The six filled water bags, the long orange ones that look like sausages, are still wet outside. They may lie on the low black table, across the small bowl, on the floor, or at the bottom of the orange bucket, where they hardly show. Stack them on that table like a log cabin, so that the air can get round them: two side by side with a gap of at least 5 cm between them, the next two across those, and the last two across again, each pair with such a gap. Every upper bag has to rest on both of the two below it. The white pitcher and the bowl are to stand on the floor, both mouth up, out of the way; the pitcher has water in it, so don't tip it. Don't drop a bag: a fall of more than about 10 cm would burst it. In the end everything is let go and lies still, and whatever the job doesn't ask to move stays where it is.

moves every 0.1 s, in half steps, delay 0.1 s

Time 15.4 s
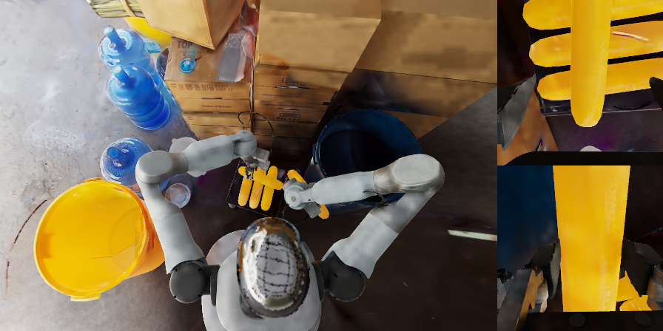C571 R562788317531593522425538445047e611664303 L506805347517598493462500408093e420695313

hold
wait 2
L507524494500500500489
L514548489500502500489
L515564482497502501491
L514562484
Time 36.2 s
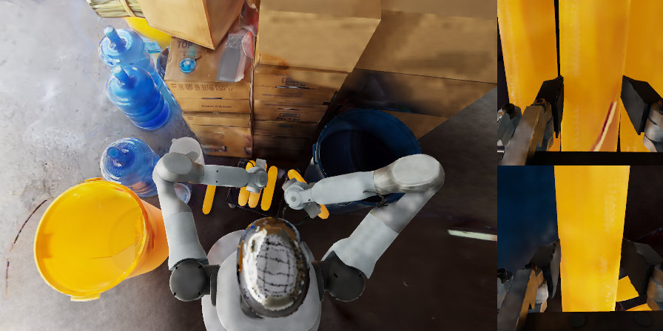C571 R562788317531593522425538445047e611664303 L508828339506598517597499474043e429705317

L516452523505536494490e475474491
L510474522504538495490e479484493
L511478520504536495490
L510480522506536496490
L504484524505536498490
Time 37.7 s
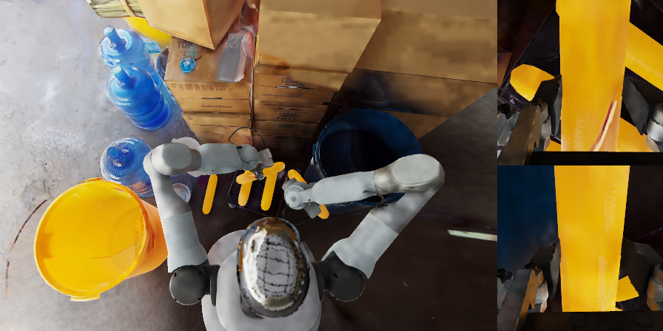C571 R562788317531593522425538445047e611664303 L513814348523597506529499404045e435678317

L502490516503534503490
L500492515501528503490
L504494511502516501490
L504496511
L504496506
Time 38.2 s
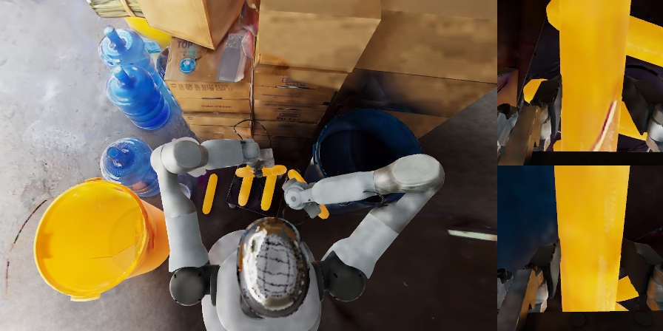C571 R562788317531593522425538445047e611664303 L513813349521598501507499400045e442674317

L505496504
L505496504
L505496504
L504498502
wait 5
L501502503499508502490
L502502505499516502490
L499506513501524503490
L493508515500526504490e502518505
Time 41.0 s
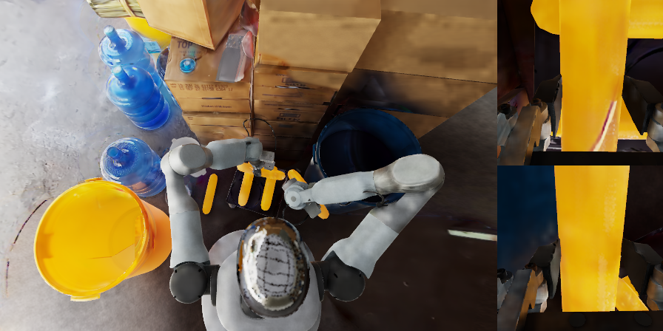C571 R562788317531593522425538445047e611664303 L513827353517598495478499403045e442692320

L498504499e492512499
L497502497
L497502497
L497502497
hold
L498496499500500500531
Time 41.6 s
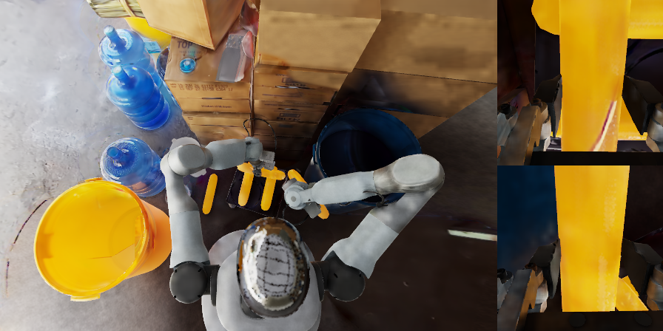C571 R562788317531593522425538445047e611664303 L513827353517598496478500403045e441693320

L498492499500500500531
L497480501500500500528
L497470503500500500512
L498464505
L498464504501500503500
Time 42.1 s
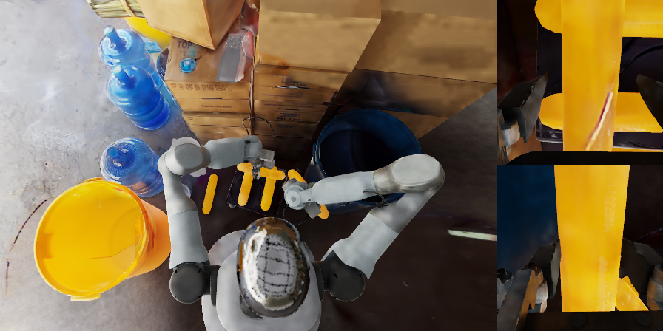C571 R562788317531593522425538445047e611664303 L513823353518598495478499402075e439690320

L484448491505510502500e470464489
L472430480508520501500e452444480
L451456467510528502500
L444488459512534503500
L455508460505524504500
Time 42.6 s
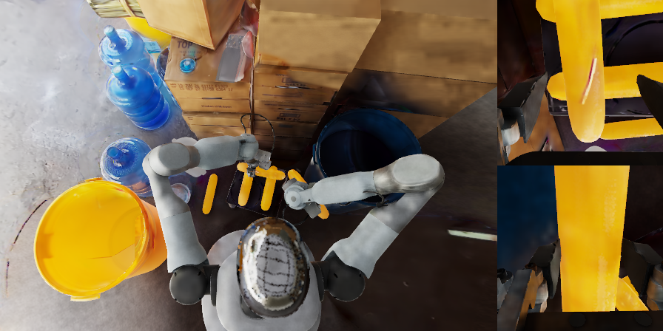C571 R562788317531593522425538445047e611664303 L505811350515599500464506407075e432680316

L458510468505522502500
L450514471510530502500
L450514471506522505500
L454518470506522505500
L448524474510530502500e469500486
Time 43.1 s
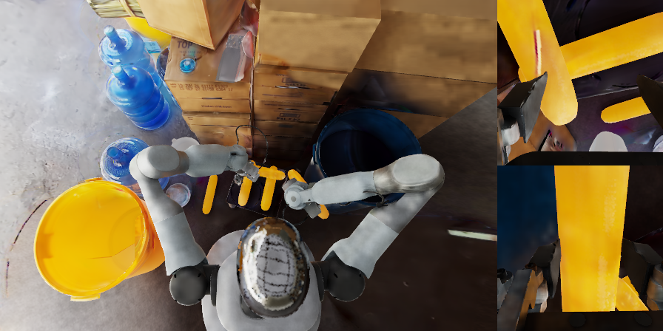C571 R562788317531593522425538445047e611664303 L493814343512599504444510418075e425676313

L449526472505524502500e468504488
L452530474505522502500
L449536477507528503500
L445534477506524505500
L449536481507522503500
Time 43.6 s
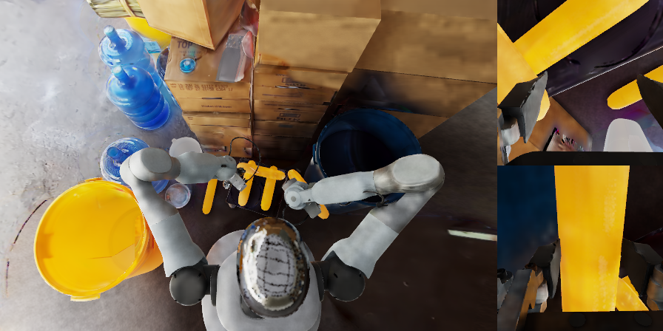C571 R562788317531593522425538445047e611664303 L480822338511599508426514434075e420676311

L447540482507526503500
L446540480505524504500
L447540481505524502500
L444542483505526502500
L443542481505524502500
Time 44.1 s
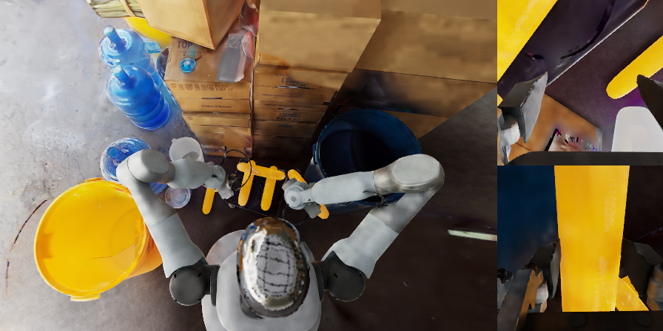C571 R562788317531593522425538445047e611664303 L469830335511599513414516451075e417677310

L447542487505524502500
L443544485505526502500
L444542488505524502500
L442542487505524502500
L441544489505528502500
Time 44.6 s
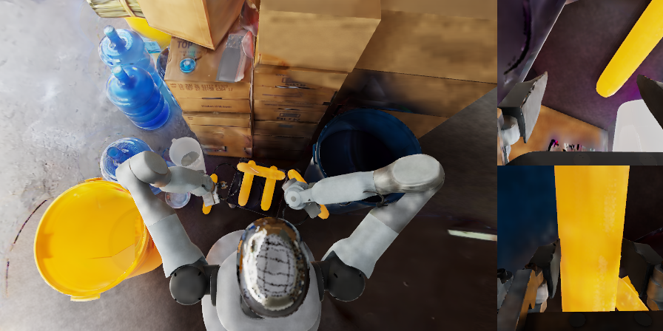C571 R562788317531593522425538445047e611664303 L455840331512598515405516473075e415681310

L444542488505524502500
L445544490505524502500
L446548493505526502500
L446548493505524502500
L468528499504514502500
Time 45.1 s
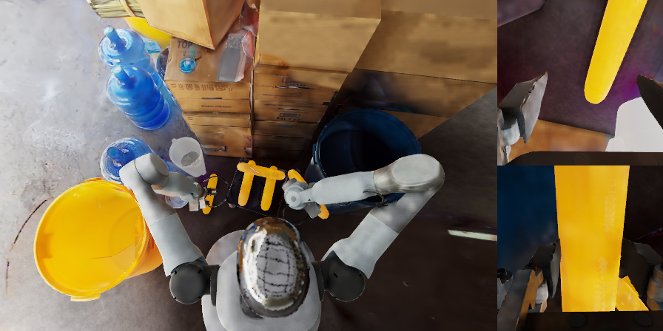C571 R562788317531593522425538445047e611664303 L441852329516597517401516500075e414689310

L478526501502510501500
L483528503503512499500e494528499
L478532499502510501500
L484526502502508501500
L490520502502508501500
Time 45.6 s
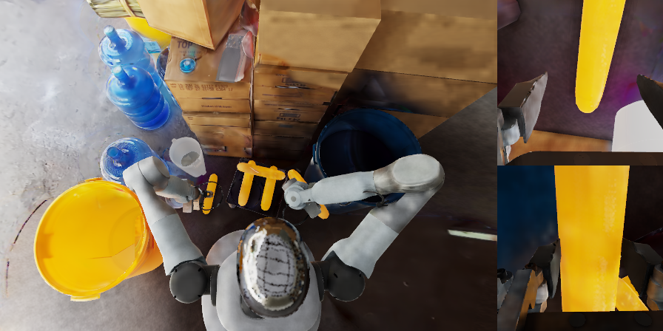C571 R562788317531593522425538445047e611664303 L435859328517597517402515509075e414695310

L491518500500506500500
L493514501500506500500
L493512501
L496512500500504500500
L496512498500506500500
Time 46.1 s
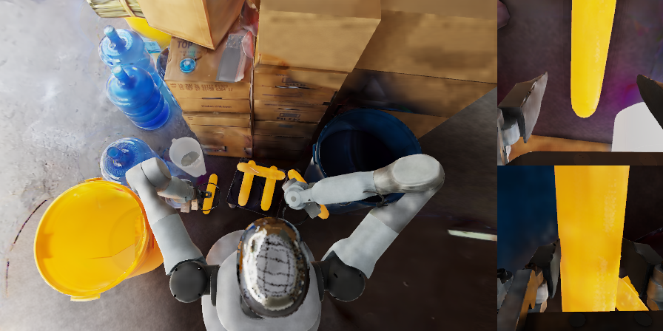C571 R562788317531593522425538445047e611664303 L433862329517597517402515513075e414699311

L496512500
L498508499
L500504500
hold
hold
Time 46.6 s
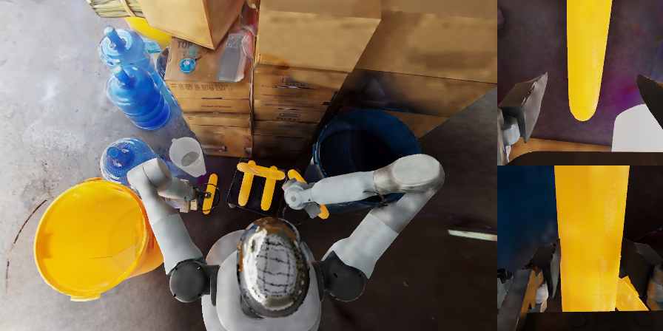C571 R562788317531593522425538445047e611664303 L432864329518597517402515515075e414700311

L503502497
L503502497
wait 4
R492504507499496497490e489502510
R473518525500484496490e461510533
R438538549501468494490e424526560
R400558556499456493490e389546579
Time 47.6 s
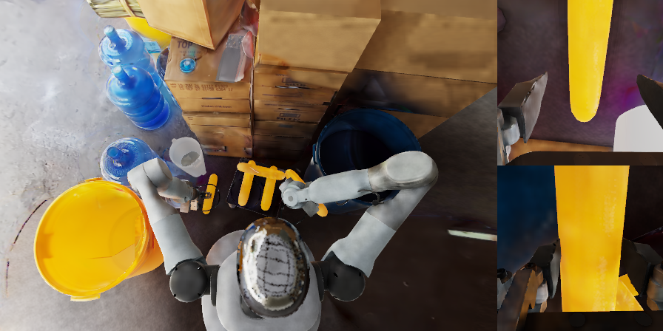C571 R560790319531592523428538442047e608664306 L433864329518597517402515516075e414701311

R362576547499448493490e363566585
R334586528497446497490e349584576
R319588501496446500490e351592558
R324578482497452503490e365588536
R351560470496464505490e391574518
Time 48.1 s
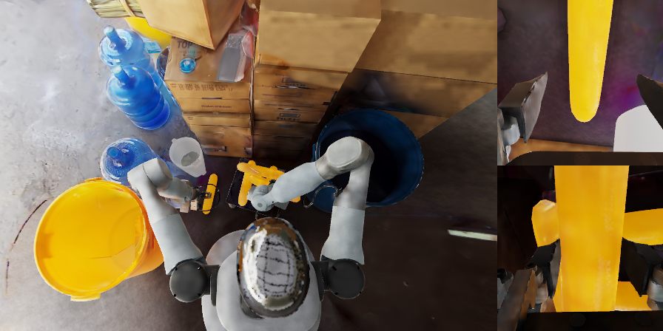C571 R522810327520591535466540415047e574682324 L433864329518597517402515516075e414701311

R402536473496478505490e431548506
R458514490499490502490e472520503
R489502500
R496500500
R496500500
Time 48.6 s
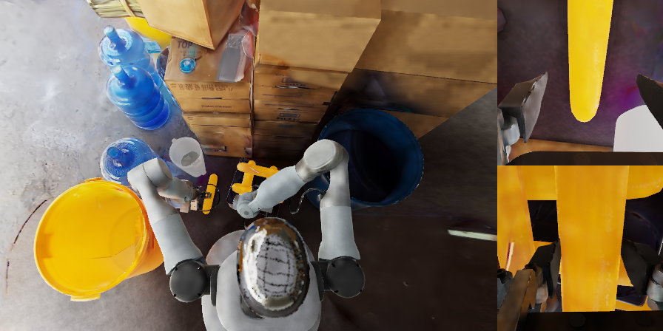C571 R506817323514592535478538410047e561691326 L433864329518597517402515516075e414701311

R496500500
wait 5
R500516500
R499532502
R503536499
R503530497
R503524499499502497490
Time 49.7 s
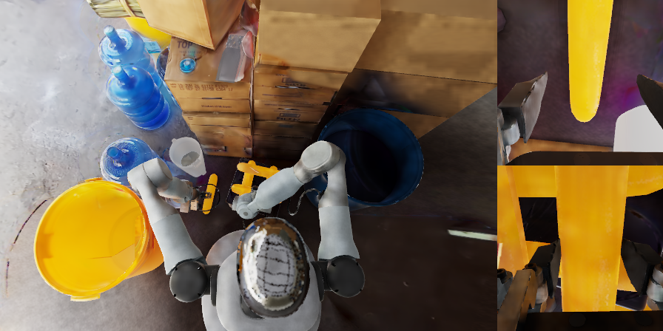C571 R505821324513592536478538410047e560695326 L433864329518597517402515516075e414701311

R503520499
R502516501e506520501
R503514499e509520500
R503514497
R502512501
